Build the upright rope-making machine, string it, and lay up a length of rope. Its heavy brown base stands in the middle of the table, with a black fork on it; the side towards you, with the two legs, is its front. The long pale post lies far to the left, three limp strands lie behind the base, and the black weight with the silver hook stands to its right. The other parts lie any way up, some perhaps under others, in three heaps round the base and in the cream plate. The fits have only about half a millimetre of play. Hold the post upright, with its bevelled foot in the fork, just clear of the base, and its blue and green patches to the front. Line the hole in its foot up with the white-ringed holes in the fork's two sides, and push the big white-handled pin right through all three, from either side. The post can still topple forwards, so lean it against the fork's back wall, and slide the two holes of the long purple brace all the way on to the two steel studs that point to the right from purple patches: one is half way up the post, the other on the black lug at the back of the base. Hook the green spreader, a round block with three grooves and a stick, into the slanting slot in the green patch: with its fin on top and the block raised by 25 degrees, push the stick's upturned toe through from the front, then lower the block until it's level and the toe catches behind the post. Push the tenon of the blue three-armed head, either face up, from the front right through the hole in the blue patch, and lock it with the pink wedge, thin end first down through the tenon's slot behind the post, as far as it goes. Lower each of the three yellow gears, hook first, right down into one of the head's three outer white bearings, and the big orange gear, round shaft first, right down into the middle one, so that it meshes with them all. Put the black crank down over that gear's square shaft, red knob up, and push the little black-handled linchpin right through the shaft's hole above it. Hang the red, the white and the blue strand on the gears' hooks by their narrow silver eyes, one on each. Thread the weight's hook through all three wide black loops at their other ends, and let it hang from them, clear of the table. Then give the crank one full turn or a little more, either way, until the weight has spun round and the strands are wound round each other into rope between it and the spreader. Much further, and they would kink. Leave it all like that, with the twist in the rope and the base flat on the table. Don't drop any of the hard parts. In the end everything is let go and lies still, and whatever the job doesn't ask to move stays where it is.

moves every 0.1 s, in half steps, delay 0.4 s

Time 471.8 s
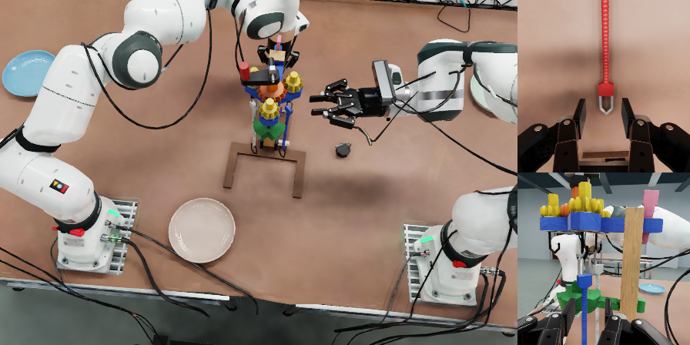C567 R534705381400500492492501600036e631618308 L517776463499600500598501480042e423679394

L510536503
L512536505
L512536505
L512532505
L512532507
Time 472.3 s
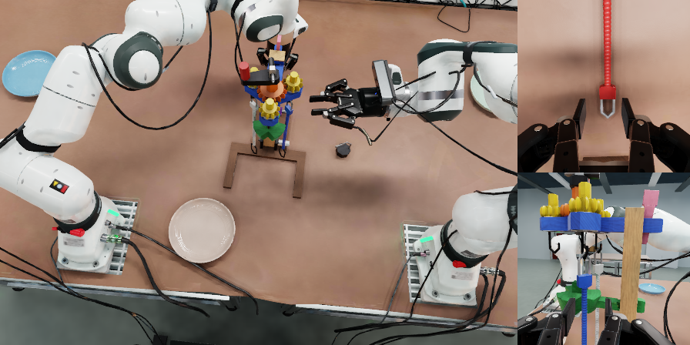C567 R534705381400500492492501600036e631618308 L517779462499600499598501480042e423680394

L512532507
L512532507
L512532507
L513530509
L515528509
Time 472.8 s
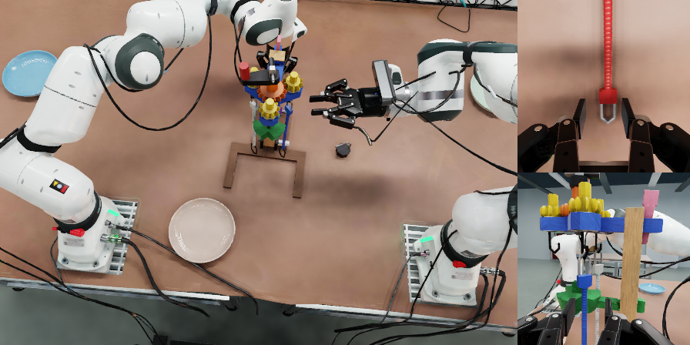C567 R534705381400500492492501600036e631618308 L517783462500600499598500480042e423681394

L515526509
L515522509
L515518511
L515516511
L515516511
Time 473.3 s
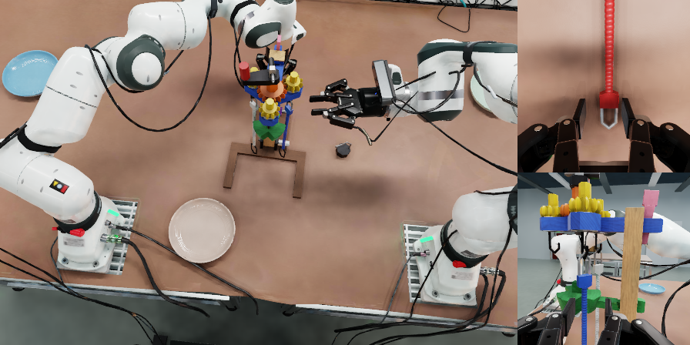C567 R534705381400500492492501600036e631618308 L516786462500600498598500480042e424683395

L515516511
L513514513
L509506517
L505498520
L501496518
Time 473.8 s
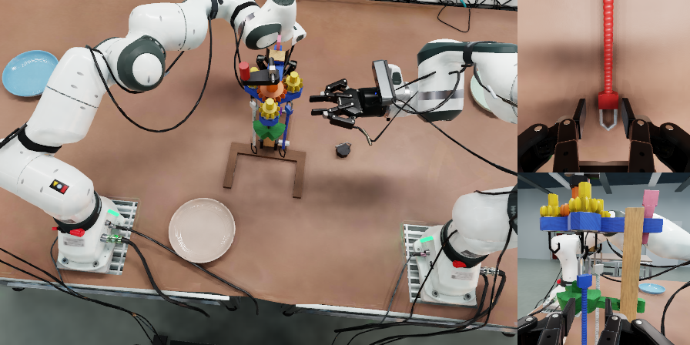C567 R534705381400500492493501600036e631618308 L517787461500600498598500480042e424683395

L497496510
L496496504
L496496498
L498496494
L498496494
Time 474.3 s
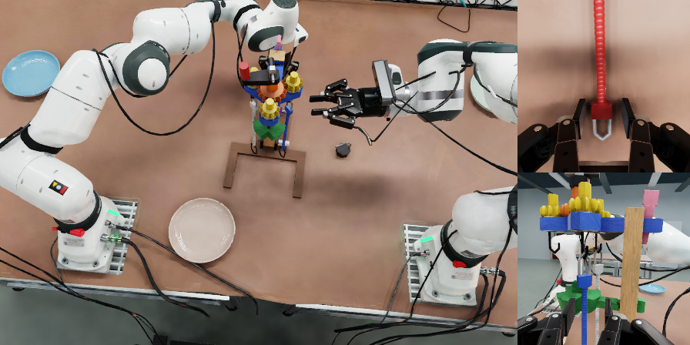C567 R534705381400500492493501600036e631618308 L519789463500600500598500480042e426687394

L498496494
L498496494
L498496496
L498494498
L498496498
L498496498
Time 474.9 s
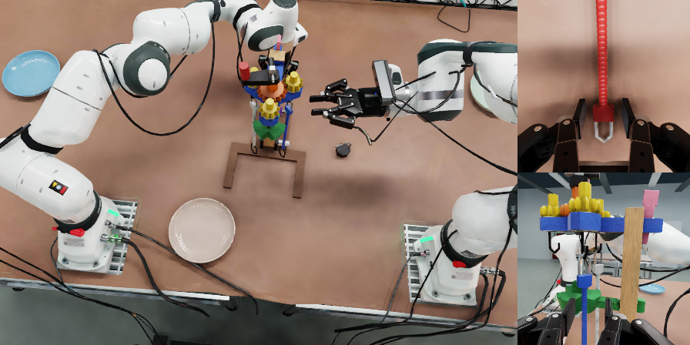C567 R534705381400500493493501600036e631618308 L518789463500600500598500480042e426687394

L498496500
L498496500
L496496500
L496496500
L496496500
L496498498
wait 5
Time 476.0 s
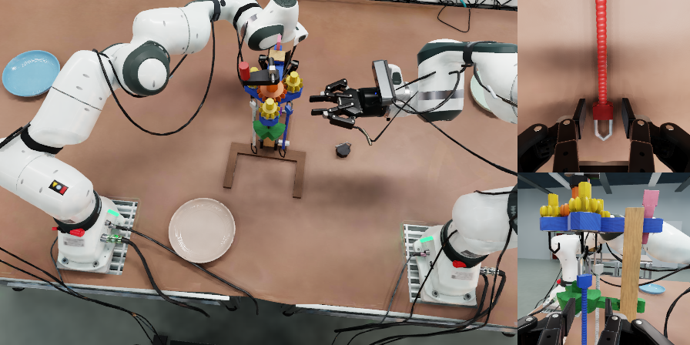C567 R534705381400500493493501600036e631618308 L518788463500600500598500480042e426687394

hold
hold
hold
hold
hold
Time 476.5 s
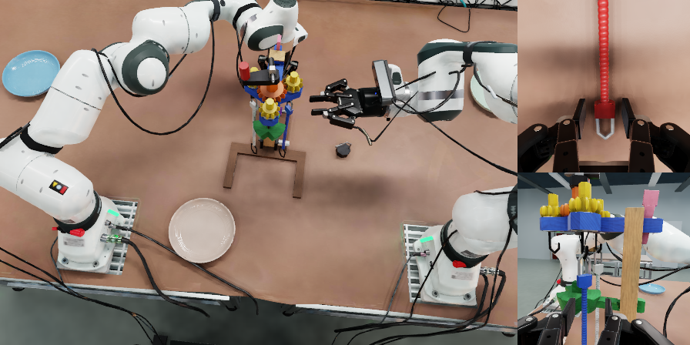C567 R534705381400500493493501600036e631618308 L518788463500600499598500480042e425686394

L504500502500498500491
L504500502500498500491
L504500502500498500485
L504500502500498500493
L504500502500498500494
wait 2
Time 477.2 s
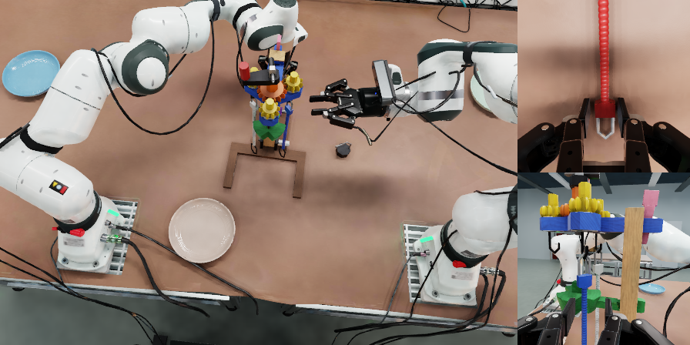C567 R534705381400500493493501600036e631618308 L518788463500600499598500480033e425686394

hold
hold
hold
hold
L500504498
L500506500498500500474
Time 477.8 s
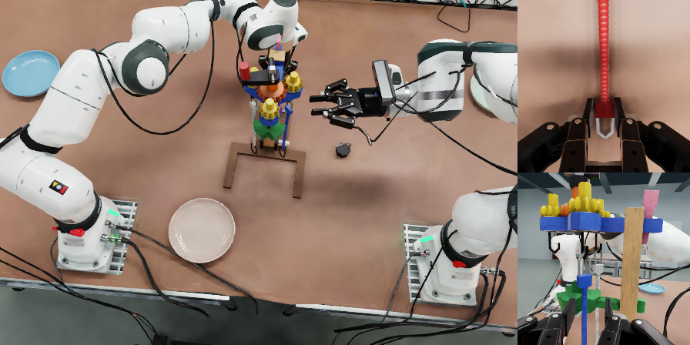C567 R534705381400500493493501600036e631618308 L518788463500600500598500480026e425686394

L498506502500500500474
L500504502500500500476
L500504500500500498479
L500504500500500498479
L500504500500500498479
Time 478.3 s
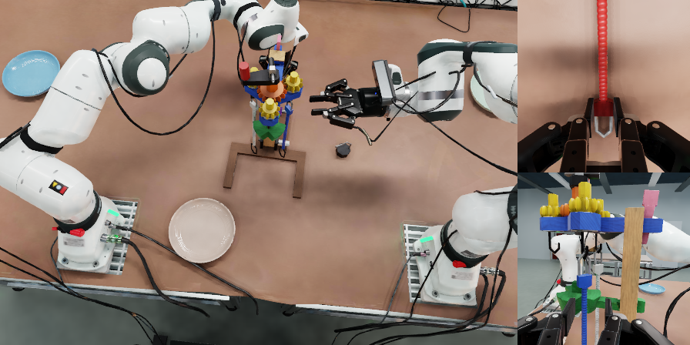C567 R534705381400500493493501600036e631618308 L518787463499600499598501481023e426686394

L500504500
L500504500
L500504500
L500504500
L500490500
L500478500
L498458498
L498438496
L498422494
L495412492
L491428489
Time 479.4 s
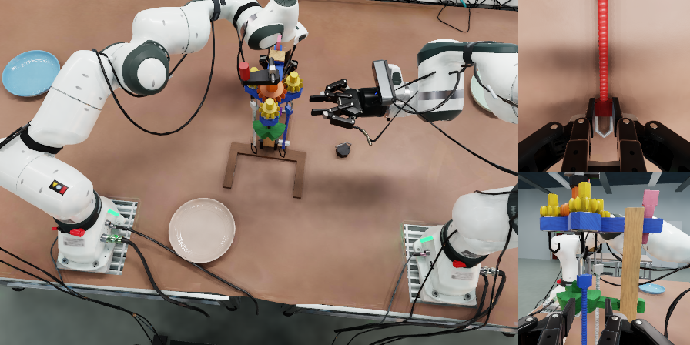C567 R534705381400500493493501600036e631618308 L518787464500600500598500481021e425686394

L487446485496502506490
L487466481494502506490
L489476479494502504490
L491478481494502504490
L493478482
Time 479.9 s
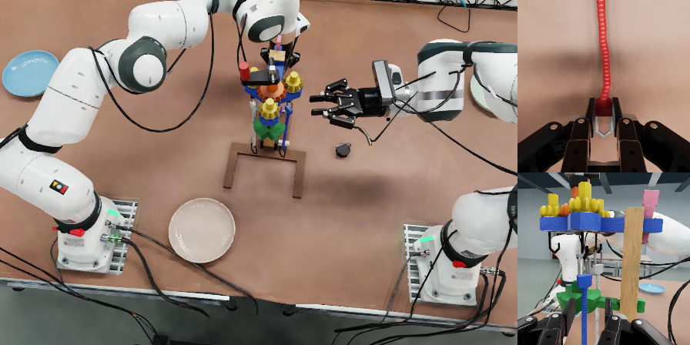C567 R534705381400500493493501600036e631618308 L520779465502600501598498481021e425683394

L493478484
L493480490
L496486494
L496494496
L496502500
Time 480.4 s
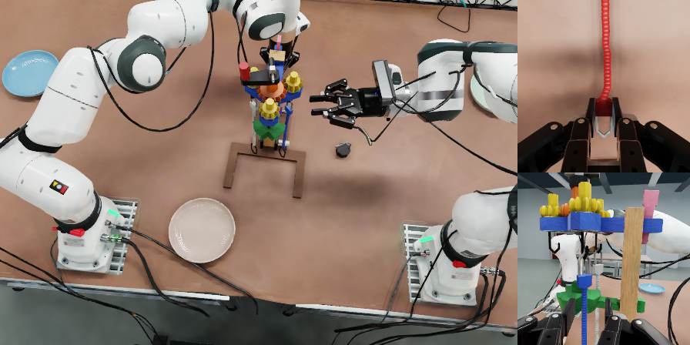C567 R534705381400500493493501600036e631618308 L519777464500600499598500482021e425682394

L496506502
L496506504
L498504504
L502502504
L504500504
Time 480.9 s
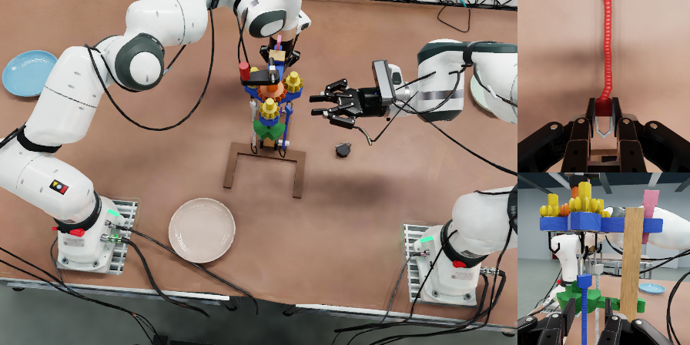C567 R534705381400500493493501600036e631618308 L518775462499600499598501481021e425680393

L504500504
L504500504
L504500504
L504500502
L504500502
L504500502
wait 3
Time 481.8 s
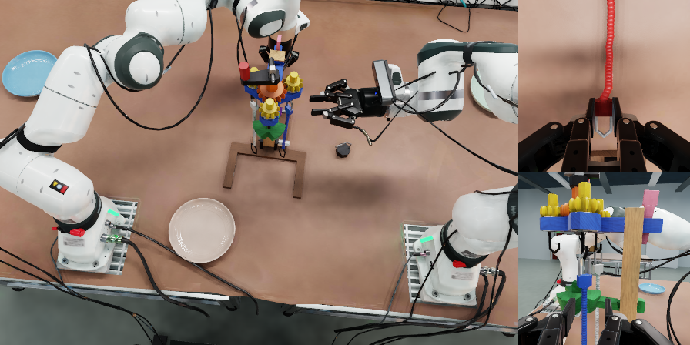C567 R534705381400500493493501600036e631618308 L518775463499600499598501480021e424680394

L480490495
L455478491
L415456481
L378436472
L351420460
L336412448
L332414441
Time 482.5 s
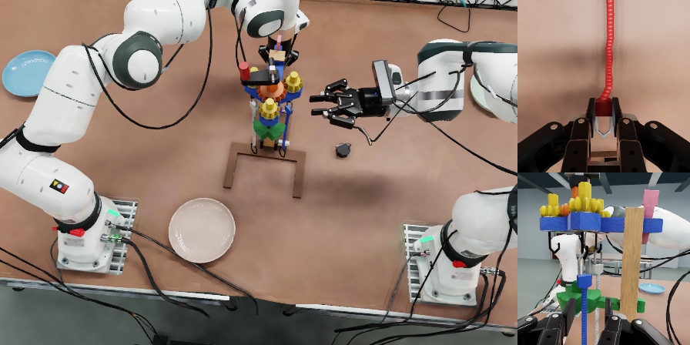C567 R534705381400500493493501600036e631618308 L516774464500600499598499480021e420675394

L333420435
L335424434
L339426434
L342426436e422372381
L344426438e439380366
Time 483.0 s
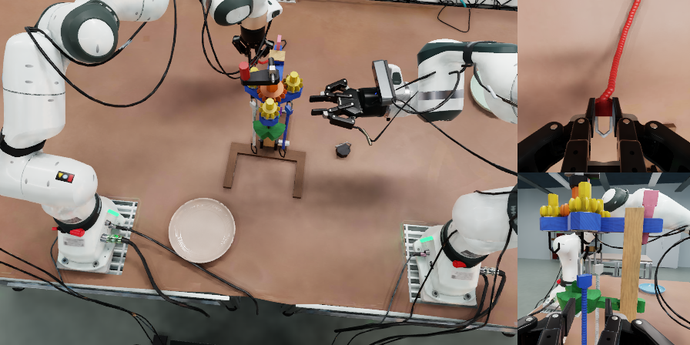C567 R534705381400500493493501600036e631618308 L494762461501600498598498482021e403655393

L346426440506502504490
L346426440506502506490
L346426440508502505490
L344428440508502507490
L342430440509502509490
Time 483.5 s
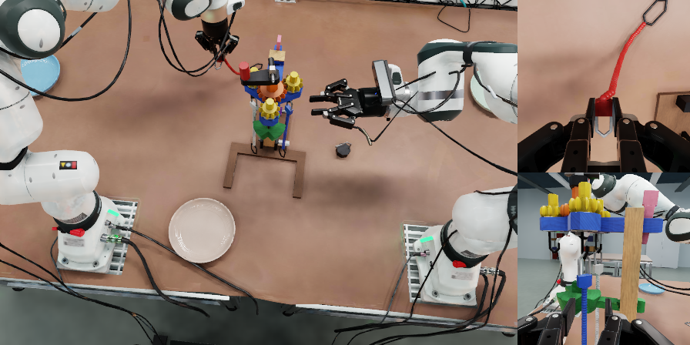C567 R534705381400500493493501600036e631618308 L465748453503600496598497481021e387633376

L342432438511502511490
L341432434511504515490
L343430430509506519490
L347430424508512528490
L355432421506518532490
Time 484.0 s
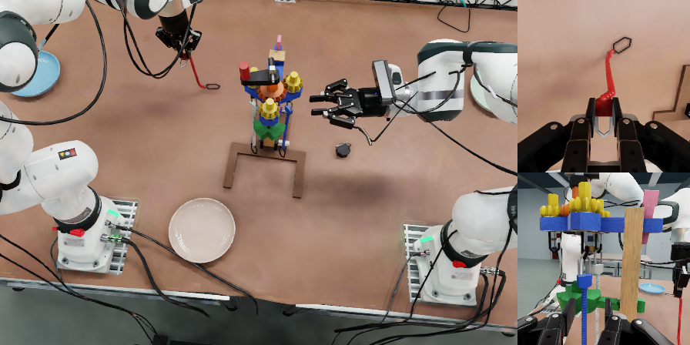C567 R534705381400500493493501600036e631618308 L439735444506600495598493481021e388621349

L366436412507530542490
L372440406505538550490
L379446402506546562490
L387450399507552570490
L407456402509554574490
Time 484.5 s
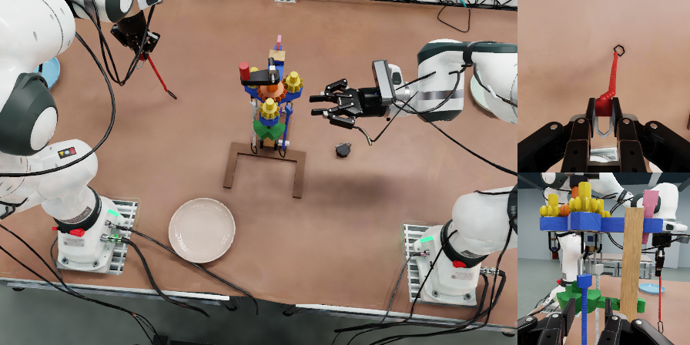C567 R534705381400500493493501600036e631618308 L414726435495600498597504475021e398620323

L424460405509554576490
L442464410509554578490
L455466417509556578490
L469468422511556577490
L479468427511556577490
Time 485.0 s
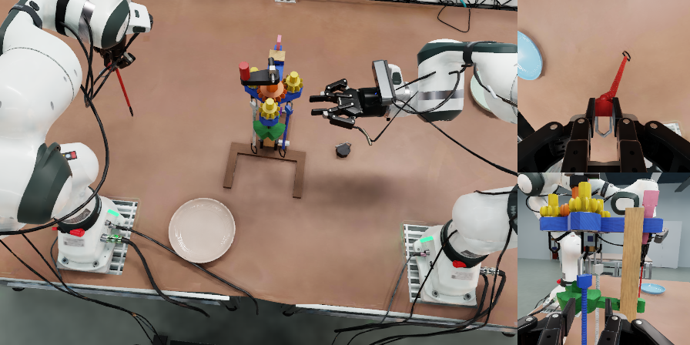C567 R534705381400500493493501600036e631618308 L397719419464593506579534449021e404627299

L493466430511556577490
L506464433513556577490
L522462438513556577490
L534462442513556575490e404554440
L551460445513556575490e411536462
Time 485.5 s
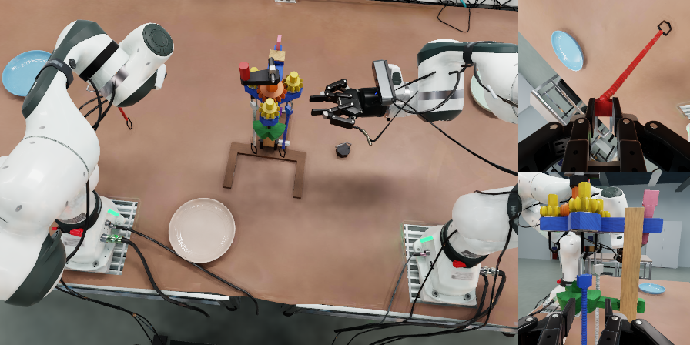C567 R534705381400500493493501600036e631618308 L395718402434569528533561428021e398641274

L567462446513556573490
L585464446513556573490
L601466445511556573490
L624466440509556574490
L642470435507554572490e503472520
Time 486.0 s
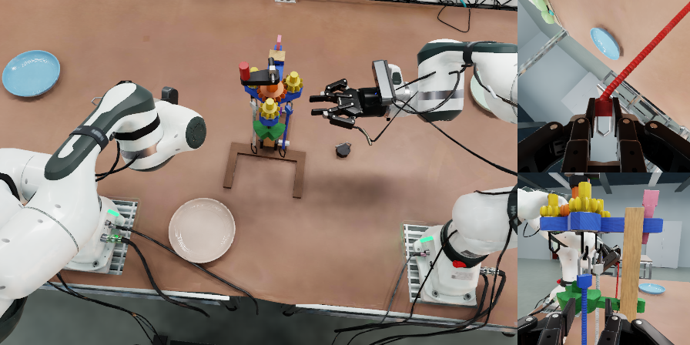C567 R534705381400500493493501600036e631618308 L403717389426537555480567428021e384651263

L654472432506552568490e520466525
L660476432504548564490
L662476433502544558490
L664474437501540554490
L665468443503538550490
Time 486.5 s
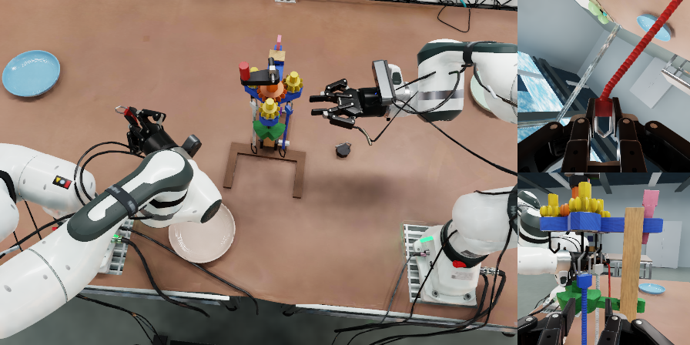C567 R534705381400500493493501600036e631618308 L422713378441504581432551448021e378654260

L667466443505536546490
L667462443505532542490
L669462443505530540490e555490512
L669458445504528536490e559490514
L671456445504528532490
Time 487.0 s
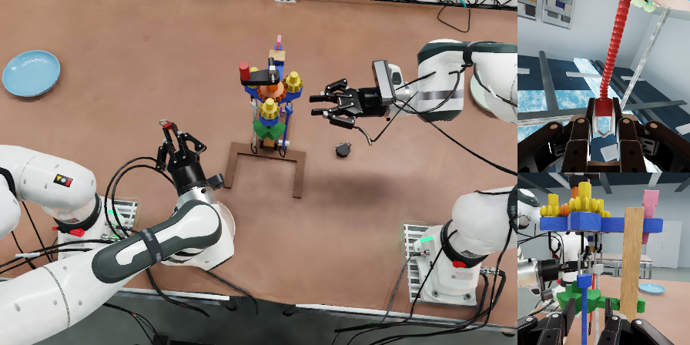C567 R534705381400500493493501600036e631618308 L450710367465488593408525469021e382653261

L663458449504524528490
L657460454504524526490
L631468478503518518490
L606474499503514512490
L582480521505510508490
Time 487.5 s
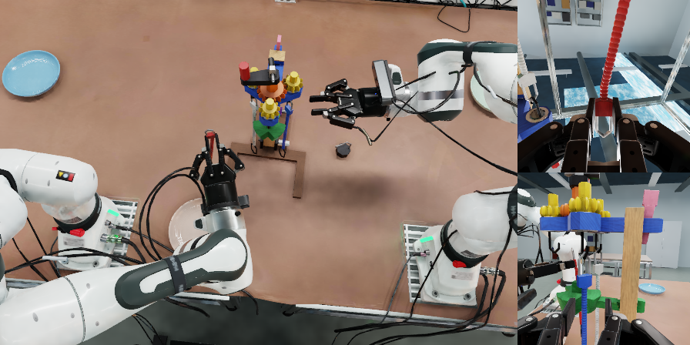C567 R534705381400500493493501600036e631618308 L477704358484481597401505484021e390655260

L570482534504508506490
L554484523506508504490
L543484507506508504490
L536484492508510503490
L533482484508510503490
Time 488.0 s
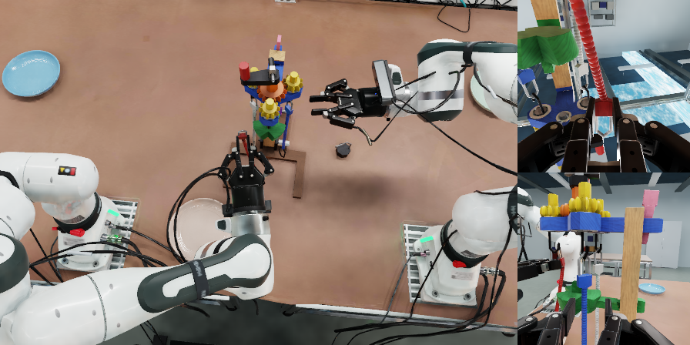C567 R534705381400500493493501600036e631618308 L492702358490482598401498489021e397655262

L533482482508510503490
L531480484508510501490
L525484486506508502490
L516490493
L508496497
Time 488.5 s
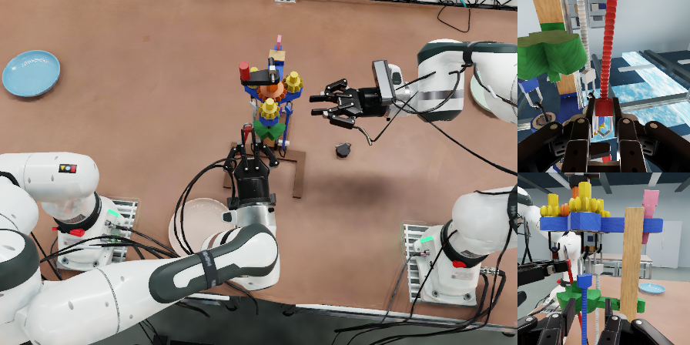C567 R534705381400500493493501600036e631618308 L494702362490482598401497490021e401655263

hold
hold
hold
hold
hold
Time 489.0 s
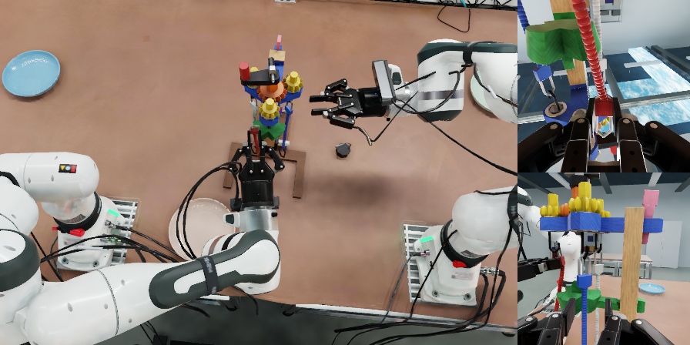C567 R534705381400500493493501600036e631618308 L498700360494479598400496493021e401656263

hold
hold
hold
hold
hold
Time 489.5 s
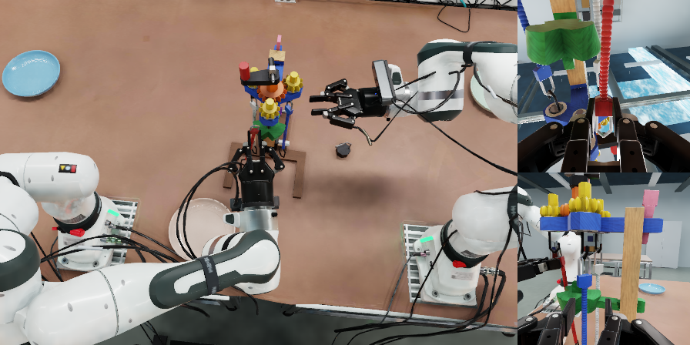C567 R534705381400500493493501600036e631618308 L498700360494479598400496493021e401656263

hold
hold
hold
hold
hold
